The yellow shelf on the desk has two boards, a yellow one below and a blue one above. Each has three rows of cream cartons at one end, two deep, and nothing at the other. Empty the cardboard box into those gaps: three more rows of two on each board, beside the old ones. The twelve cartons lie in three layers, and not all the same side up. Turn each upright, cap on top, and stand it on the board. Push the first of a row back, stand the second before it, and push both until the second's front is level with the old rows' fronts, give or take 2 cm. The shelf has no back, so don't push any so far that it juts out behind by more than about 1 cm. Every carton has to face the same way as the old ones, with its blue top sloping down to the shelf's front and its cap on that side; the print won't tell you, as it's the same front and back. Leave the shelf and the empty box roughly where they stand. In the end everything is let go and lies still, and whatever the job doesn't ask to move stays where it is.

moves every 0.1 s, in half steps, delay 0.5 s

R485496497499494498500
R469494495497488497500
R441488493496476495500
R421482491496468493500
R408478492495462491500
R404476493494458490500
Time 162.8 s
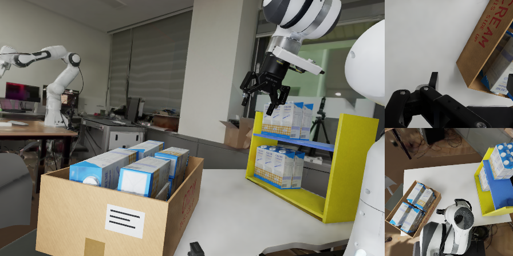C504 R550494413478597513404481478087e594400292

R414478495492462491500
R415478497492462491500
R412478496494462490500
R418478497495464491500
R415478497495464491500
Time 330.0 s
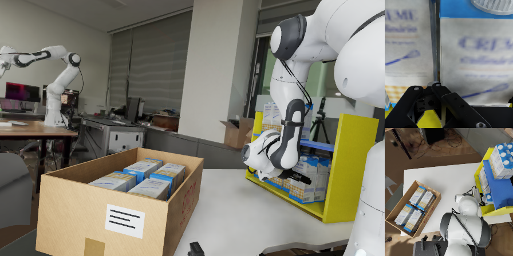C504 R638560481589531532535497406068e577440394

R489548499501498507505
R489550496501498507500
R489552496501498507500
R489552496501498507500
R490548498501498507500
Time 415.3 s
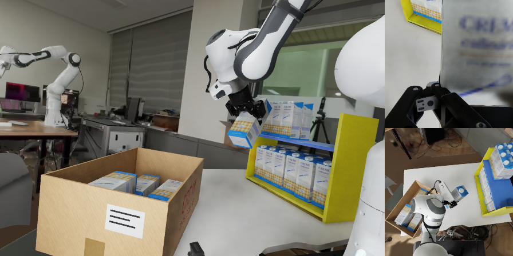C504 R560502447555566551571496430069e573394327

R543452574524510485490
R544454576522510483490
R550454579522512483490
R556452583524512479490
R546456574521510485490
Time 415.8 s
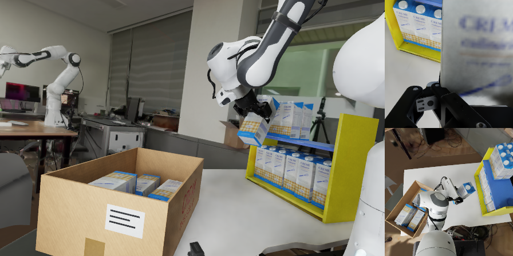C504 R571499457566555552564495423069e573396336

R550458576521510482490
R551458577521512482490
R558454582523514478490
R546458574521510482490
R547460576520510480490
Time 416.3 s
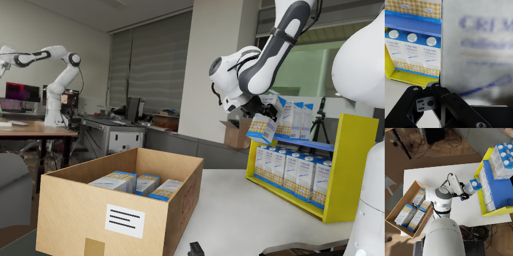C504 R583497468576542550557495418069e574398347

R551460577519510479490
R555458579520512477490
R546460571519510479490
R539462567517508480490
R530462559516508481490
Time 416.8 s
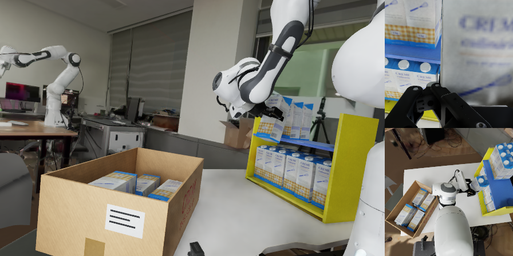C504 R594495478584529546549496413069e575403359

R523460554515506484490
R516460549514504485490
R511460543512502487490
R507460536512502487490
R505460533511502488490
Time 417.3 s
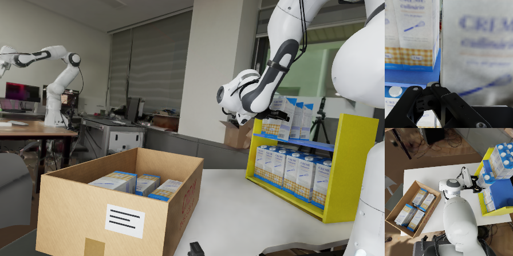C504 R606494487590517540542495409069e575410369

R503460531511500488490
R502460530512500490490
R502460530511500488490
R501462526511500491490
R496462522509498492490
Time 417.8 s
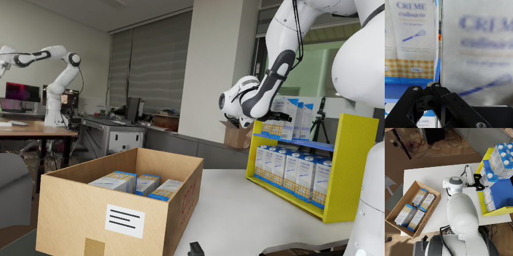C504 R611493492592510537538496407069e576415375

R493462519509498492490
R490462516508498493490
R489462515508498493490
R489462515508496493490
R492466512508498493490
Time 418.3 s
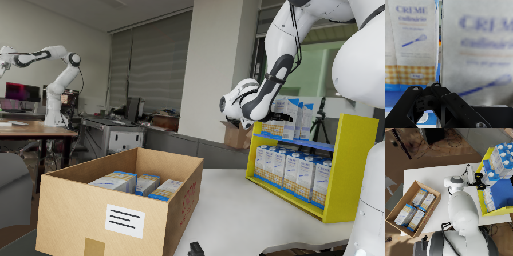C504 R613493495593507535536496407069e576417378

R495478507505498496490
R498488501
hold
hold
hold
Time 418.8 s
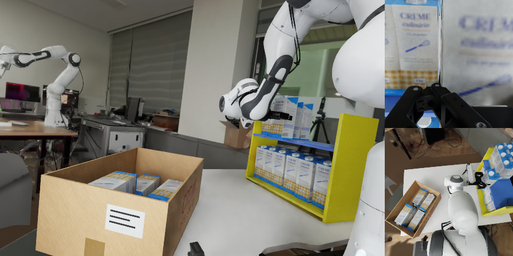C504 R613490497593505536536497407069e575418378

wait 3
R518502506
R534504515
R559506528
R577512540
R579516545
R576520548
R565526544
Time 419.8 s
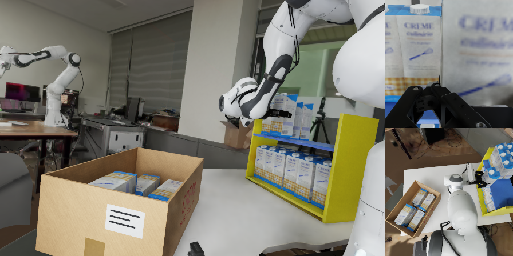C504 R613488497593502536536498407069e575418378

R552530542
R533538535
R519544528
R508540525
R504540523
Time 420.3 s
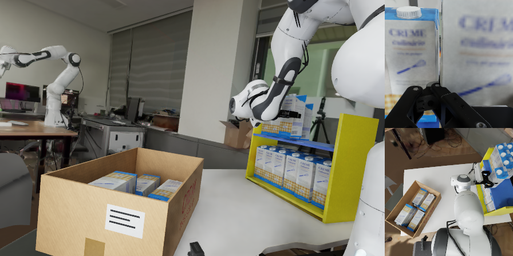C504 R626487501593501536536498407069e578419380

R504536520
R504534520
R504532517
R503536513
R502540511
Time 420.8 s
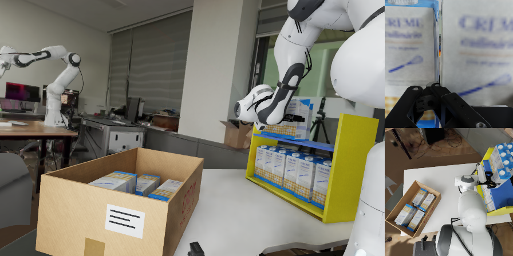C504 R631491503593501536536498407069e580421382

R501542507501498504519
R501544502500498506519
R501544502500500506519
R500548497498500507513
R499556496497500508500
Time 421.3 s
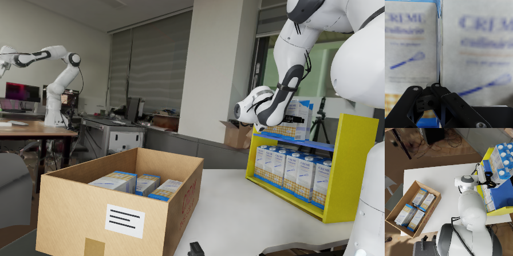C504 R631492504593501536536498407069e580422383

R496560495497500508500
R498560494495500510500
R498560494495500510500
R499558496495500510500
R499550496497500508500
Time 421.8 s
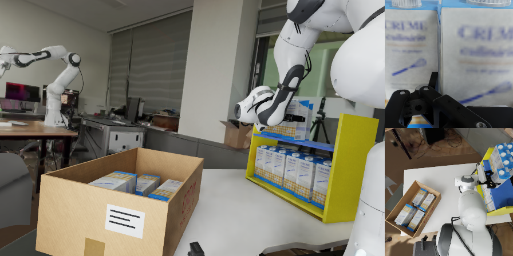C504 R632490505593498537537499407088e580422383

R500534497498500507500
R500516500
hold
R501496502
R501494502
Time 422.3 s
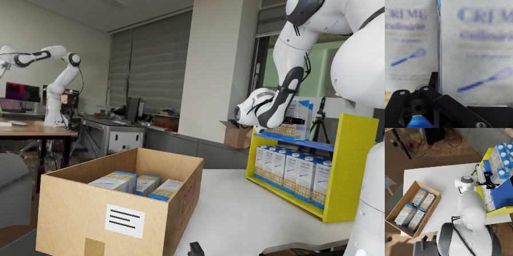C504 R631495504593500537537498407088e580423384

R503492503
R503494500
R503494500
hold
hold
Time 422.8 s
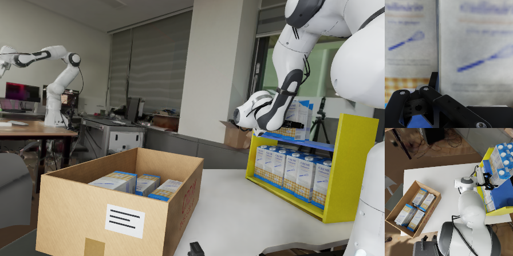C504 R631498504593502537537499407088e580424385

hold
hold
hold
hold
R482508489
R465514480
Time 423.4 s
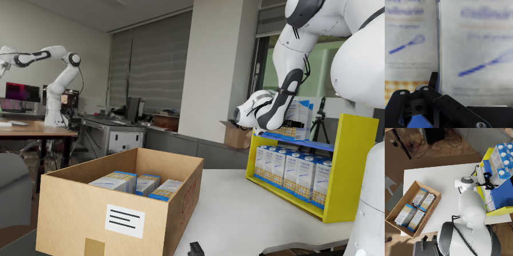C504 R631498505593502537537499407088e580424385

R437518470
R413516461
R425508462
R430500462500502503500
R440498462498504510500
R456494467494504518500
R464492473493502522500
R477504483491500521460
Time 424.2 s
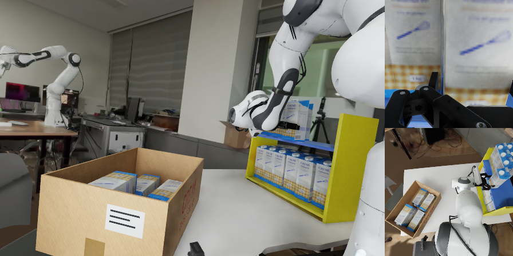C504 R624501502593505538538498407088e578424384

R488518486492500515460
R506532492494500508460
R516540497494500502460
R526534506496500501469
R533528517497500500479
